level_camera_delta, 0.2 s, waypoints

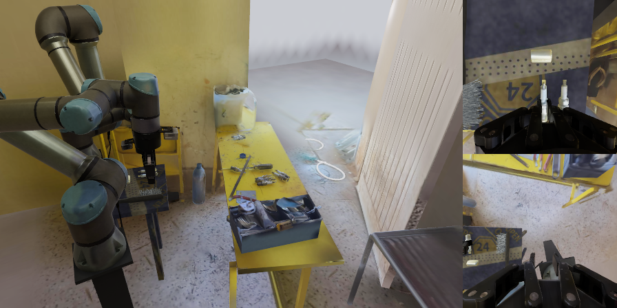R -254 535 756, -6 100 -2, 26 -1 -97, 36. L -356 717 1044, 0 100 0, -27 0 96, 11. Camera 728, 0 51 86, 100 0 0

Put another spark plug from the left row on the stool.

R500500500501500499501 L500499500500501500513
